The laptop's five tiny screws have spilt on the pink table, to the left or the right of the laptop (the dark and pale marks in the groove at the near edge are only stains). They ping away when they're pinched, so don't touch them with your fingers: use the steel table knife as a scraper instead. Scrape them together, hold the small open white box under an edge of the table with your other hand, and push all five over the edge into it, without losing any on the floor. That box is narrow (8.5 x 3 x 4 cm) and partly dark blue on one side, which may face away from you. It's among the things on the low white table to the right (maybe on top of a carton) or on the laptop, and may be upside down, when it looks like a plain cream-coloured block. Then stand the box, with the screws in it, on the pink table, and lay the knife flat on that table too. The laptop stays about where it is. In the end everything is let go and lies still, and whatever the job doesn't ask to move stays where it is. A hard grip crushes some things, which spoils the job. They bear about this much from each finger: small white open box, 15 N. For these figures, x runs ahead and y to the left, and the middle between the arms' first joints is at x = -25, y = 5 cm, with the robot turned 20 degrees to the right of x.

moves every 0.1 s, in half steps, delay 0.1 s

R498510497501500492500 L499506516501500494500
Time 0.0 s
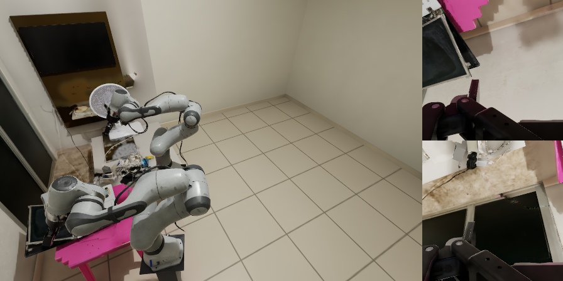C538 R320710540451587496507500400087e470667535 L335710358452588495508499400087e483669384

R494520495502498486500 L499512534501498489500
R487528493503498478500 L496518556504498482500
R484532492502496473500 L495520565503498478500
R489524493503498478500 L496516551502498483500
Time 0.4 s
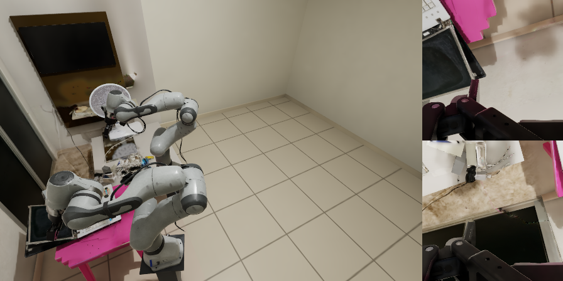C538 R319717538465593497509500400087e463661536 L335714368463593497509500400087e479665384

R488520494502498480500 L495516552502498483500
R492526493503498478500 L500522558502498480500
R488532491505498474500 L495524569503498478500
R481532492505498474500 L491520567503496478500
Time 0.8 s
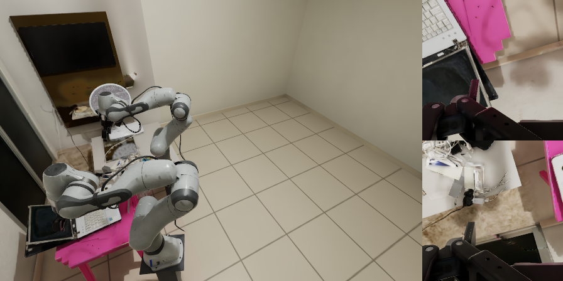C538 R317723537480598498511501401087e451652536 L334719380475597497510500401087e471658383

R487530493503498475500 L496520564504496476500
R489528493503496475500 L497520565504498479500
R488528491503496475500 L496520566504498479500
R485530491502498473500 L497522565503498478500
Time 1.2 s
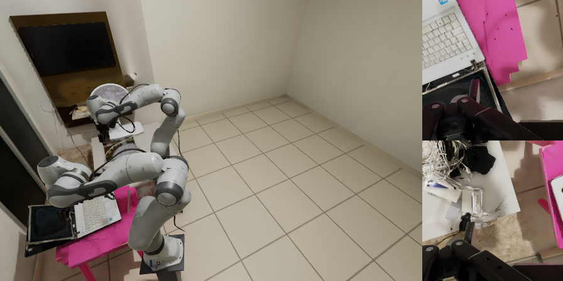C538 R315729535499600501514501401087e435645535 L334724393491600500512501401087e459651383

R485530494503498475500 L495520565503498478500
R485530491503498475500 L494520568503496478500
R487528490503496475500 L497522565503496478500
R488526494503498475500 L497520561502498480500
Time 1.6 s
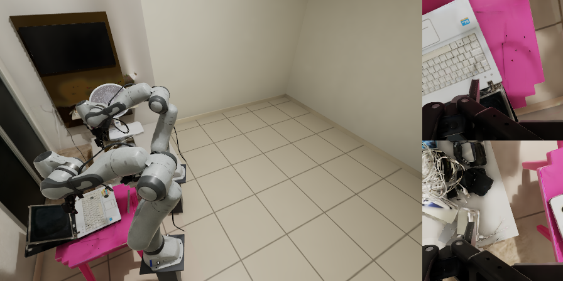C538 R313736533518598503516500401087e419642534 L333728407507600501514500401087e447646384

R490516497502498486500 L495510539501500489500
R494502499 L498506530503498490500
R503494500 L502506529501498489500
L499512534501500489500
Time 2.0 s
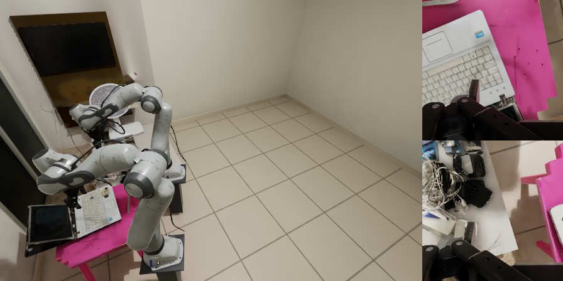C538 R311738533523597504516500401087e411641534 L333731415517599503515500401087e437643384

L496510528501500492500
L500504520502498493500
L501502514501498494500
L498506517501500494500
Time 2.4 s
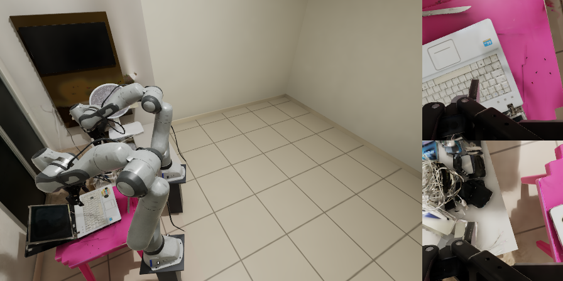C538 R311738533524597504516500401087e412641534 L332732419520598504516500401087e433642385

L498506517501500494500
L499504516
L500502513499498496500
L502502509
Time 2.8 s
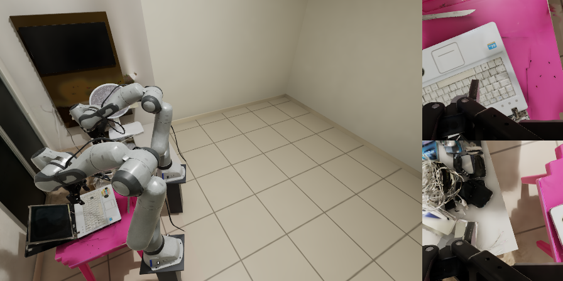C538 R311738533524597504516500401087e412641534 L332733421523597504516500401087e430642385

L501502504
L500500500
hold
hold
R495518504500500503460
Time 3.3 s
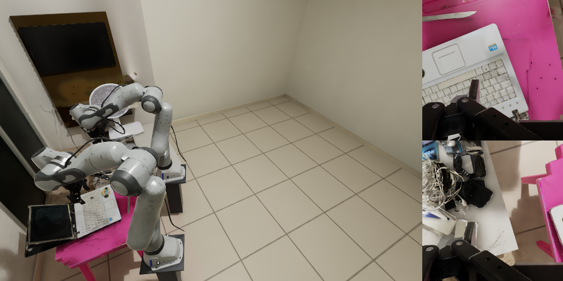C538 R311738533523597504516500401086e411641534 L332734422524597503516500401087e429642385

R489536506499502506460
R486560511499502511460
R483568513498502514460
R487554510500502513460
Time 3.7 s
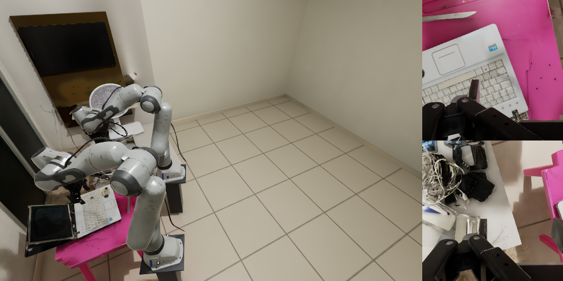C538 R308748535517599503515500401056e410641534 L332733422524597503516500401087e429642385

R486554511499502511461
R481558512498502514470
R481572515497502515480
R489548506499500511489
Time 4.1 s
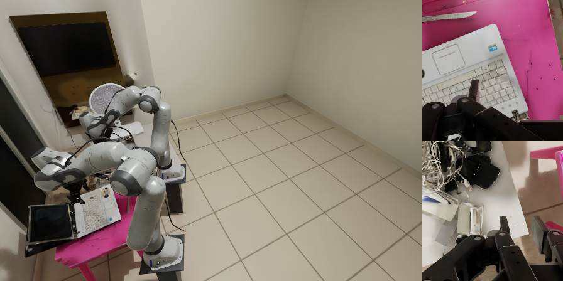C538 R305761538508600502514501401018e407641534 L332733422524597504516500401087e429642385

R488542504497502510500
R483550508497502512500
R481574515497502515500
R489550509499502511500
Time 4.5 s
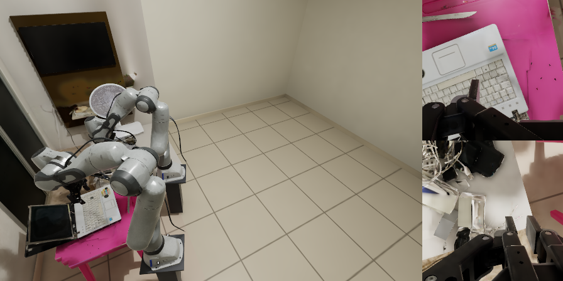C538 R301773540498600501513501401016e401642534 L332733422524597504516500401087e429642385

R486540505499502511500
R483548508499502511500
R483574513498502514500
R487552510497502510500
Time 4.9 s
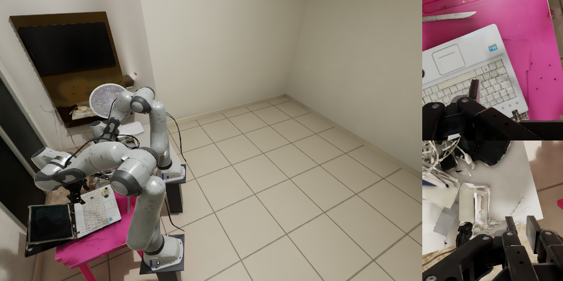C538 R298783542491600500512501401016e394643534 L332733422524597504516500401087e429642385

R485540507499502511500
R483546508497502512500
R483574513497502515500
R487552510497502510500
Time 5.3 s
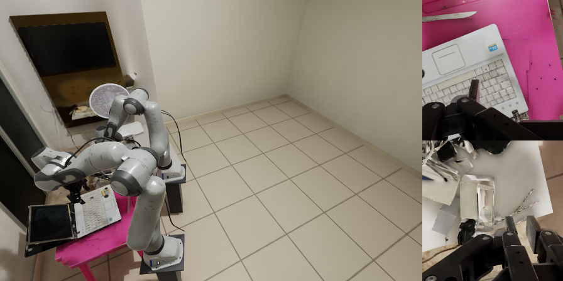C538 R295794545483598499510501401016e383646535 L332733422524597504516500401087e429642385

R484540505499502511500
R481544505497502512500
R484570515498502514500
R486552511500500510500
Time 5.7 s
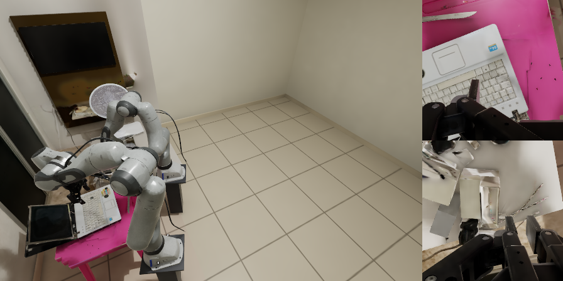C538 R292805547475597498509501400016e372652538 L332733422524597504516500401087e429642385

R484530505497500510500
R490522500496502508500
R492534506499502508500
R492530506501500507500
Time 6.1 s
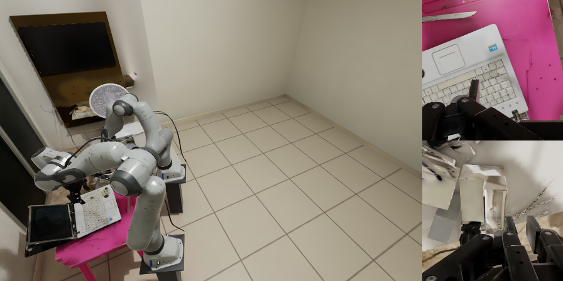C538 R290812548469595498508500400016e363658547 L332733422524597504516500401087e429642385

R492518499
R494512502498502504500
R494512502
R496514501498500504500
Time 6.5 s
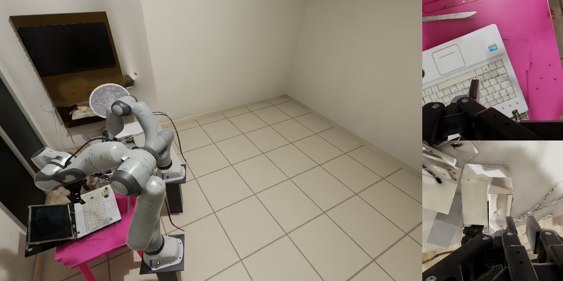C538 R289815549467594497508500400016e359663552 L332733422524597504516500401087e429642385

R496512501
R495512504501502504500
R497508502
R498504497
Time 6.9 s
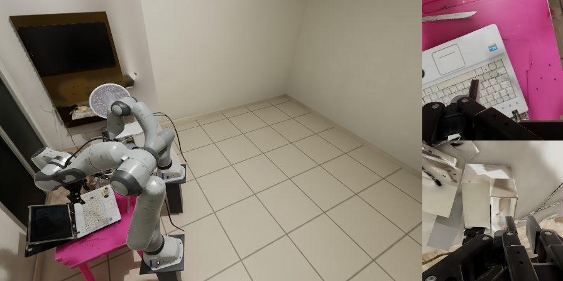C538 R288818549464593498508501400016e357666555 L332733422524597504516500401087e429642385

hold
hold
hold
hold
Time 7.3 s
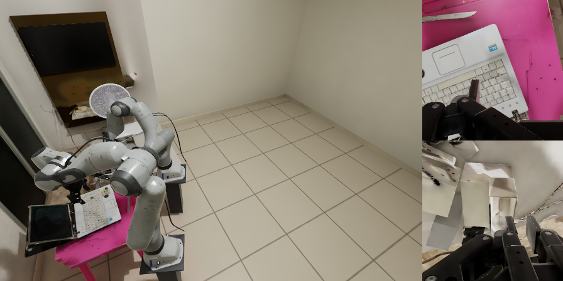C538 R288818549464593498508501400016e355668556 L332733422524597504516500401087e429642385

R500516500
R498532501
R494540502
R491530502
R491518502
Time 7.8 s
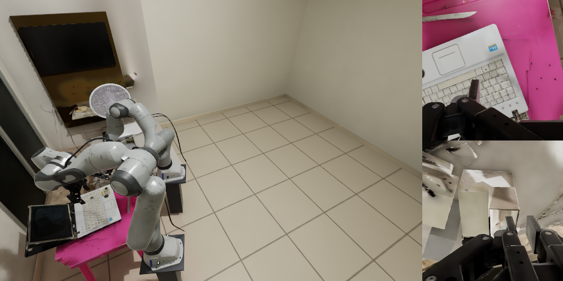C538 R287824549465594498507500400016e352672557 L332733422524597504516500401087e429642385

R492512499
R493516501
R493516501
R493516501
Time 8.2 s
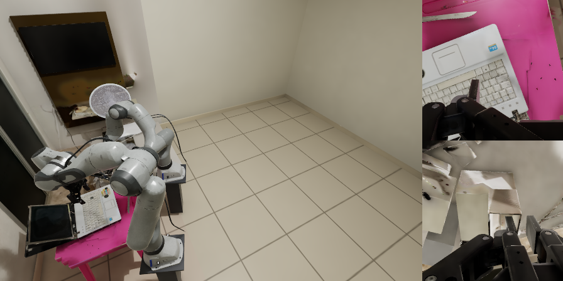C538 R286827549465594498507500400016e350675558 L332733422524597504516500401087e429642385

R493514501
R494512502
R497506502
hold
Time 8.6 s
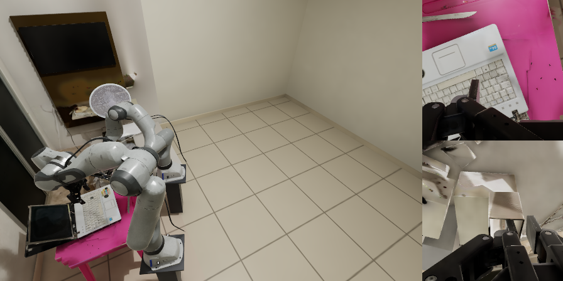C538 R286829549465594498507500400016e349677558 L332733422524597504516500401087e429642385

hold
hold
R499500498500500500486 L500500500500500500460
R499500498500502500486 L500500500500500500460
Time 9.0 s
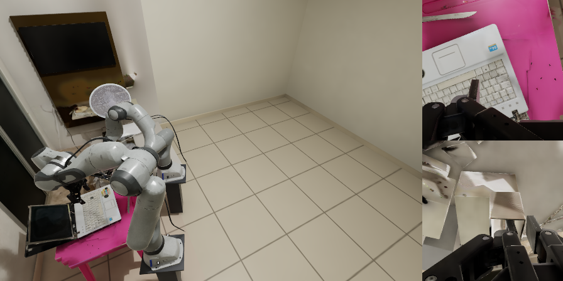C538 R285829549465593498507500400014e349677558 L332733422524597504516500401085e429642385

R499500498500502500489 L500500500500500500460
L500500500500500500460
R500474503 L500500500500500500460
R500446503 L500500500500500500460
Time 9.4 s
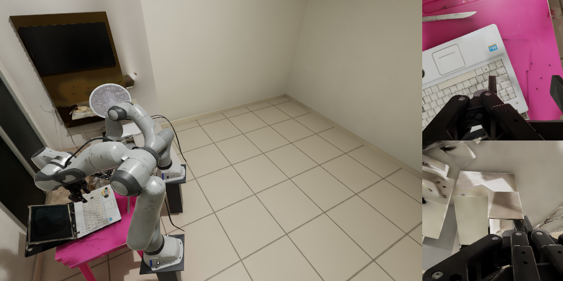C538 R285828549464593498507501400003e350674557 L332733422524597504516500401047e429642385

R503424498 L500500500500500500470
R505422494 L500500500500500500479
R505430496 L500500500500500500488
R506432488499498498497 L496504498502496499500
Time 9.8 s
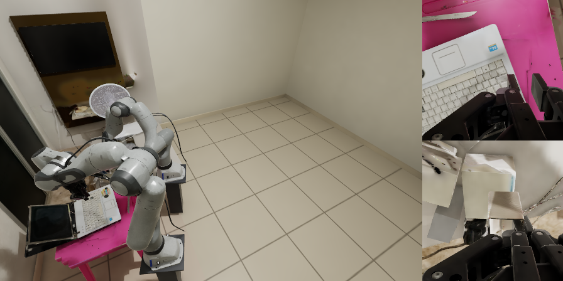C538 R285813549464593498507501400003e359663551 L332733422524597504516500401017e428642385

R507432477499496498497 L492510493503492498500
R508430468499496498497 L490514490503490498500
R507460482 L491512495
R510472470499496498497 L488514494502490499500
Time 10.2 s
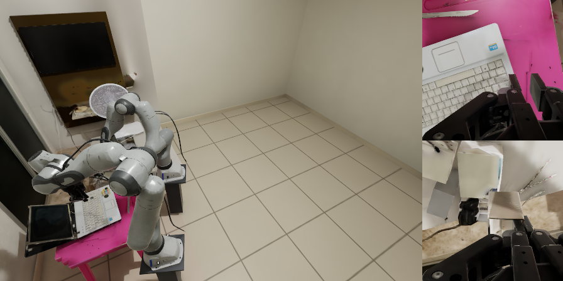C538 R285800544464593497510500400003e369653543 L331735420525597507521501402017e426642385

R510476454500492500497 L484522489502484496500
R511460433498490501497 L478530482504480495500
R511470459 L485520491502488499500
R513484465499494498497 L485516491502488499500
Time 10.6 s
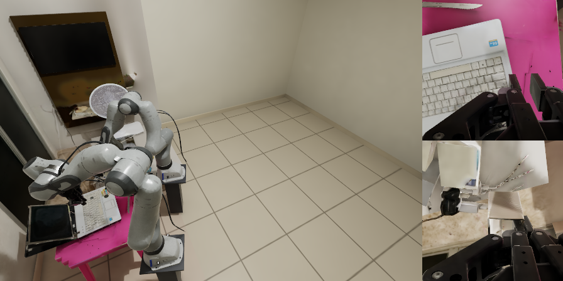C538 R287794534464593494515500401003e375650538 L328740417527596511532502405017e422642385

R510490451502490499497 L485522487502482496500
R511482426500488500497 L476534478504476495500
R510484451500494500497 L482524486503486498500
R511488466499494498497 L485518491503488498500
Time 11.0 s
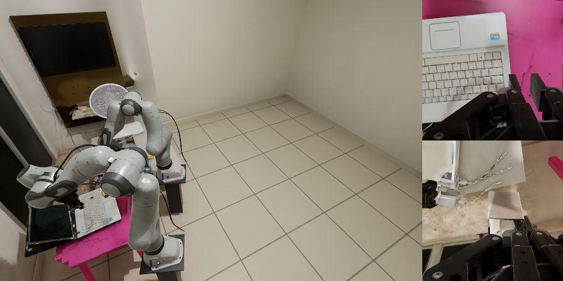C538 R289791523464593492522500403003e379648533 L324744414528595516544502410017e418642385

R509488453500490497497 L482520486502480496500
R512480425500488500497 L474534477504476495500
R510484454 L481524489502488496500
R511490466500494500497 L484518492502488496500
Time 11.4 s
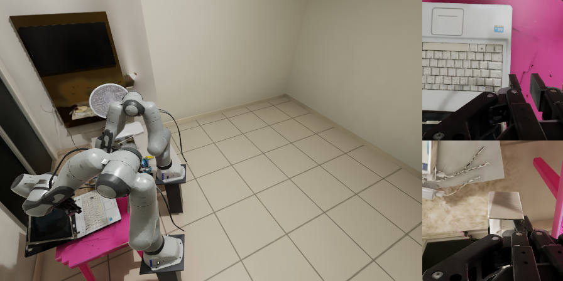C538 R291788512465593490529500404003e383646529 L321749411529593522555503417017e413642384

R509488453502490499497 L480518488502480496500
R512480425499488498497 L477532477504476495500
R510484454499494498497 L483524485503486498500
R509488465500494500497 L484520492503486498500
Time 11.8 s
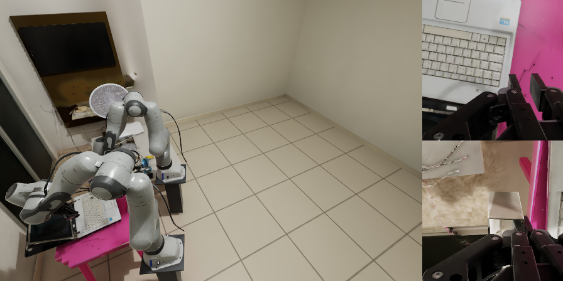C538 R292785501466593487536500407003e386645526 L317754408528592528567502426017e407643382

R509490450502490499497 L480520488502480496500
R514482426500488500497 L476534478504478495500
R508486458500494500497 L483524488502488496500
R507488464500494500497 L483518491500486497500
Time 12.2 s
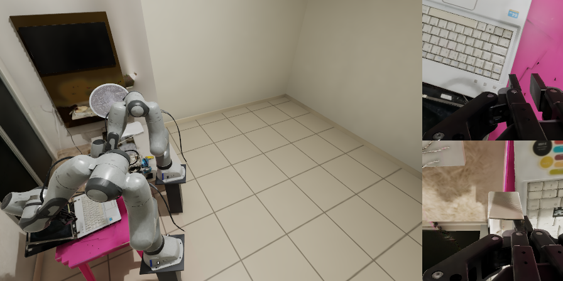C538 R294783490467593485542500409003e388645525 L314758405528590533575501434017e403644381

R510488447500490497497 L479520486502480496500
R514482426499488498497 L476532478504476495500
R508486458500494500497 L483526485502486496500
R510492464502494499497 L493506501
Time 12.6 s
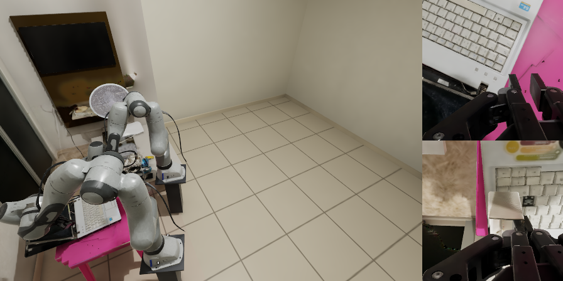C538 R295780479468593482548500412003e390645523 L310763401526589538583500445017e399645380

R514490449502490499497 L499496506
R516484427499488498497
R511492456500494500497 L503502498
R510494464502494499497 L500502497
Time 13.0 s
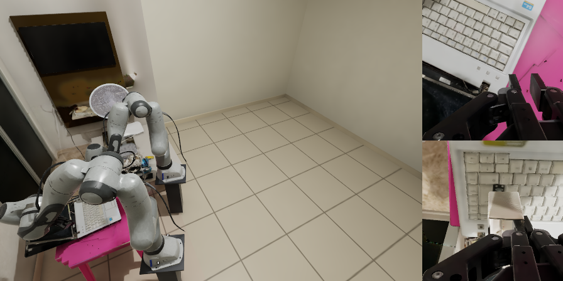C538 R298778468470593480555500416003e391645522 L310762402526589538583500445017e398645380

R515494451502488499497
R521490426499486498497
R514494456499494498497
R515498463500494500497
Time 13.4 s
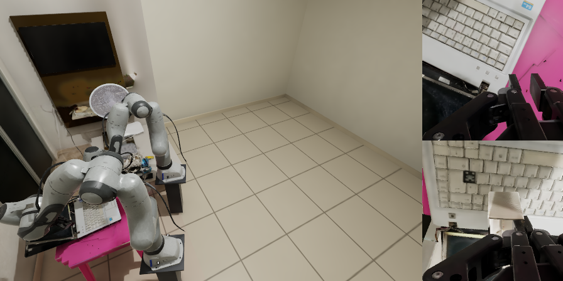C538 R301776457472593478561500420003e391645520 L310762402526589538583500445017e398645380

R519498450502488499497
R526496426500486500497
R514498456500492500497
R513500465500492500497
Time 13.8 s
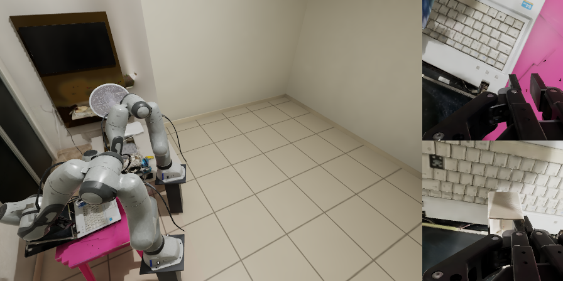C538 R305776446473593476567500426003e389645518 L310762402526589538583500445017e398645380

R523502452502488499497
R530498428499486498497
R518500458502494499497
R514502466502492499497
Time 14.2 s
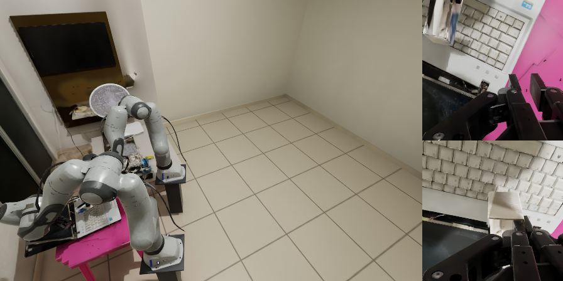C538 R310775436476593474573500431003e388646516 L310762402526589538583500445017e398645380

R523502452502488499497
R530500434499486498497
R518500458500492500497
R510502474501494502497
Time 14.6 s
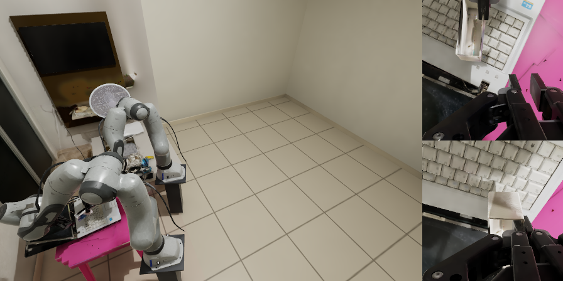C538 R314775426478593472578500438003e386647514 L310762402526589538583500445017e398645380

R514502472501494502497
R514500466500494500497
R509500475
R505502484502496499497
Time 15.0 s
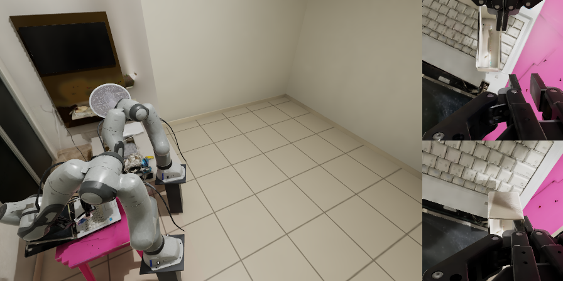C538 R317775420479593471581500441003e385648512 L310762402526589538583500445017e398645380

R508502484
R507500487
R506500488500498500497
R506500488
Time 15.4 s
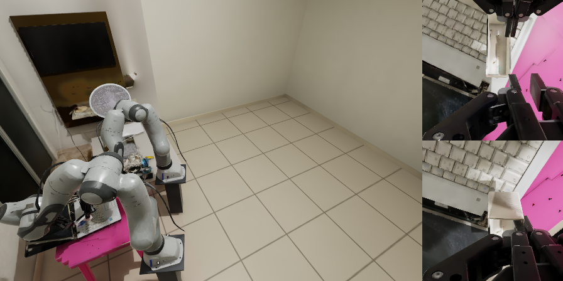C538 R318775417479593470582500443003e384649511 L310762402526589538583500445017e398645380

R506502488500496500497
R504502492
hold
hold
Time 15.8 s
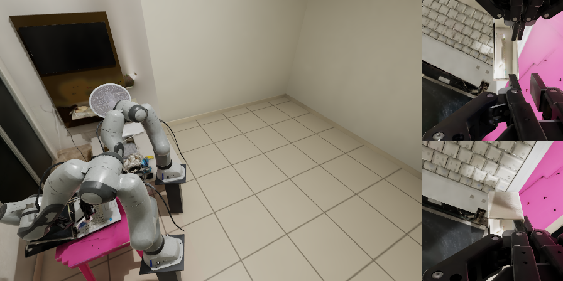C538 R319776415480593470583500445003e383649511 L310762402526589538583500445017e398645380

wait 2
L507518509
L513534517
L511530517
L505522514
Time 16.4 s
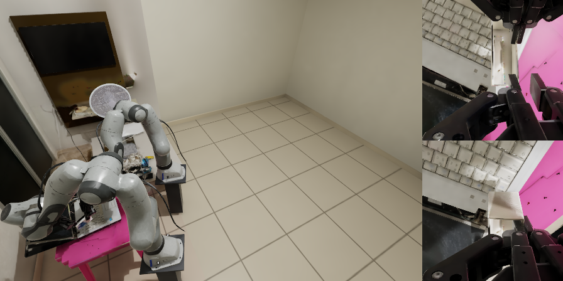C538 R319776415480593470583500445003e383649511 L312768404526589537583499444017e397645380

L506516511
L508524514
L507522512
L505514509
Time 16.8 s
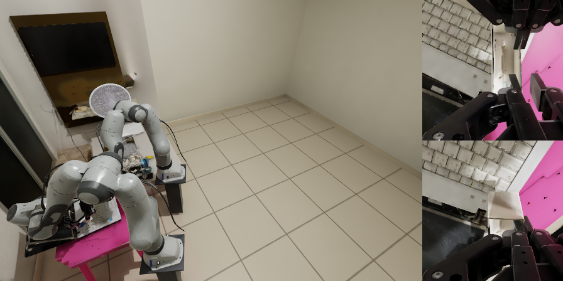C538 R319776415480593470583500445003e383649511 L313771406526589537583499444017e396645381

L503512508
L503514508
L503514508
L503514508
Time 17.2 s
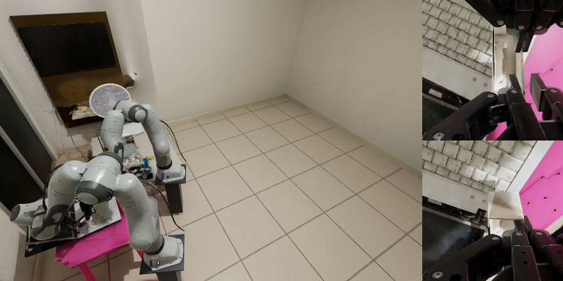C538 R319776415480593470583500445003e383649511 L314774407526589537583499444017e395646381

L502508506
L501504504
hold
hold
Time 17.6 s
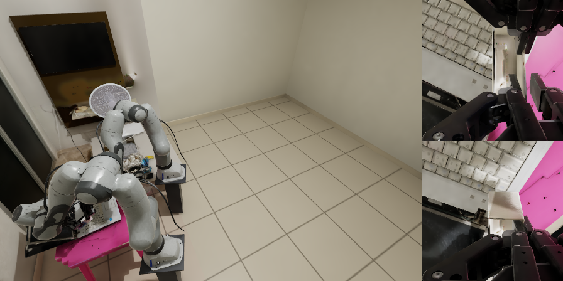C538 R319776415480593470583500445003e383649511 L314775408526589538583499445017e395646381

hold
hold
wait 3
L500500500501498502486
L500498500501498502486
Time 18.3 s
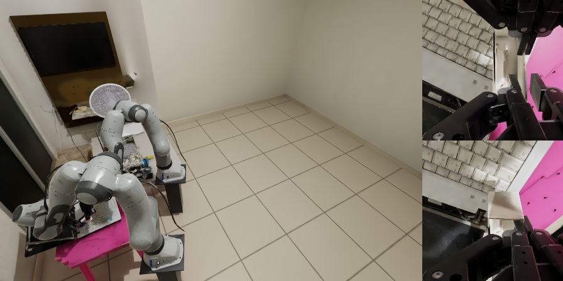C538 R319776415480593470583500445003e383649511 L314775408525589538584500445014e395646381

L502500499500500500489
hold
hold
hold
